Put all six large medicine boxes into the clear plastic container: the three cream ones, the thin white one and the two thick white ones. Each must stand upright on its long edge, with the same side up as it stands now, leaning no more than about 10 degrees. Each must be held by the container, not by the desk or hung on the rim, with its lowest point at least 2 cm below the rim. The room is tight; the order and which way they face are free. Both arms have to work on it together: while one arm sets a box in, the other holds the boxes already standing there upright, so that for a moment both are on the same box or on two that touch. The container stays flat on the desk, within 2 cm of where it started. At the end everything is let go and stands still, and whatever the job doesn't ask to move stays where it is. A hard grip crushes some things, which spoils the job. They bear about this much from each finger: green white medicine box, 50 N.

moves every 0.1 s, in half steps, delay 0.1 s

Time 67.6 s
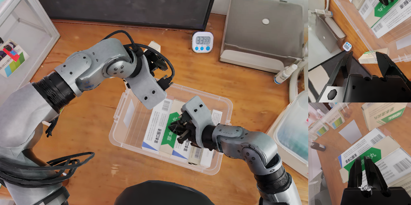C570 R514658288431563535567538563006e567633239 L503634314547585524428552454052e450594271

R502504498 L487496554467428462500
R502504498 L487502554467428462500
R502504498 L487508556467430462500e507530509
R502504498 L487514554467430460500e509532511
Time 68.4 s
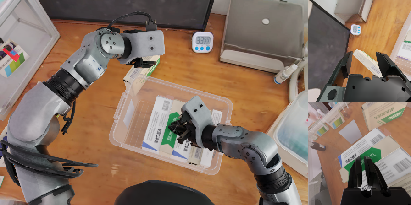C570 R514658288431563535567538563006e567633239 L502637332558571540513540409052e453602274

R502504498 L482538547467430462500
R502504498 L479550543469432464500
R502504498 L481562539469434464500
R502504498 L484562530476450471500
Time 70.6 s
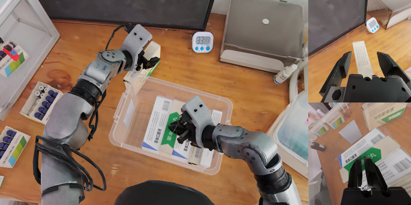C570 R514658288431563535567538563006e567633239 L501658343558560555569501427058e461617276

R504504497 L494514503
R502504498 L494506501500500502460
R502504498 L494506501500500502460
R504504499 L494506501500498502460
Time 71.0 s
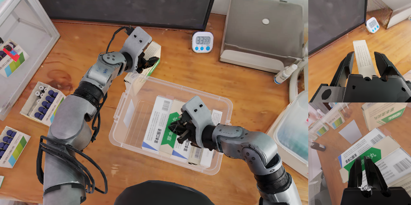C570 R514658288431563535567538563006e567633239 L501659343559558556568501427037e462619276

R504504497 L496506501498498502472
R502504498 L498506500500498502472
R504504499 L496506501498500502472
R504504497 L472500500498496502490
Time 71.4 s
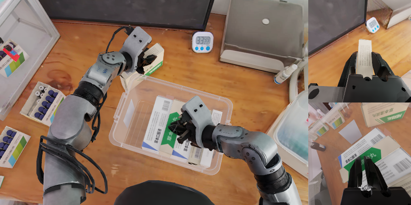C570 R514658288431563535567538563006e567633239 L501659343559558556569501427029e461619276

R502504498 L443496499498492502490
R504504499 L422494492500488500490
R504504497 L424492486500484498490
R502504498 L428490477500480498490
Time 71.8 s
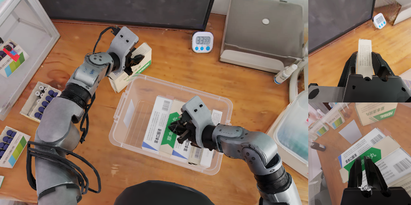C570 R514658288431563535567538563006e567633239 L490659343553560559573503432029e455618274

R504504499 L437490468499478496490
R504504497 L444492457501476496490
R502504498 L451492448501474494490
R504504499 L462494438501472494490
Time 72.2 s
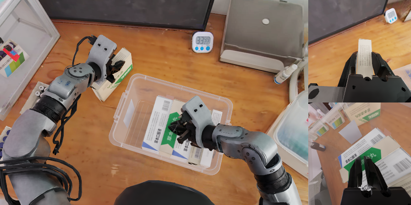C570 R514658288431563535567538563006e567633239 L477659338545560566581504442029e443617267

R504504497 L467496434501470494490e446496439
R504504497 L479502434501474494490e456498443
R504504499 L484502438499476496490
R502504498 L495504458498488498490
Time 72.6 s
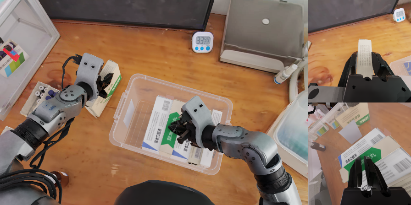C570 R514658288431563535567538563006e567633239 L469660327531558575591503459029e432616256

R504504499 L501504478498494498490
R504504497 L503504492
R504504497 L503506492
R504504499 L501506494
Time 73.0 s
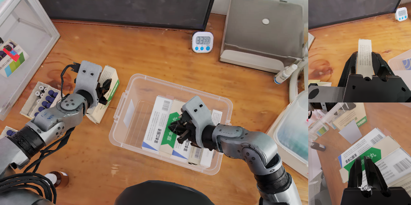C570 R514658288431563535567538563006e567633239 L468660323528558576593504463029e431615254

R504504497 L501506494
R504504497 L501506494
R504504499 L501504494
R502504498 L501504496
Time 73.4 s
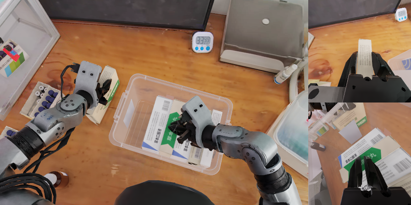C570 R514658288431563535567538563006e567633239 L468660323528558576593503464029e430615254

R504504497 L501504496
R504504497 L500504498
R504504497
R502504498 L500502498498502500520
R502504498 L500502500498502500520
R504504497 L498500500500500500517
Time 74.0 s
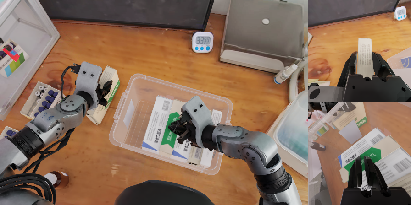C570 R514658288431563535567538563006e567633239 L469661322529560574592502462038e430615253

R504504497 L495486511506496499500
R502504498 L495486511506496499500
R502504498 L495492509
R504504497 L499492506
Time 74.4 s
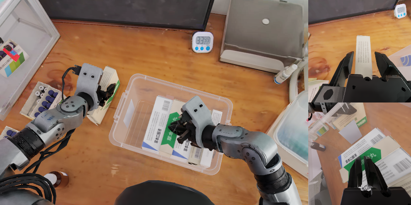C570 R514658288431563535567538563006e567633239 L469661321529560574593501462047e430615253

R502504498 L501466504510506503500
R504504497 L500440502517514508500
R504504497 L504426497529534520506
R502504498 L509434493536548532506
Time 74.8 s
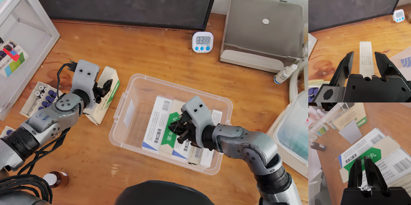C570 R514658288431563535567538563006e567633239 L467655322530556577591507459049e429611252

R502504498 L509450491541558539500
R504504497 L506466487542560543500
R502504498 L504482483540562547500
R502504498 L500492482541560549500
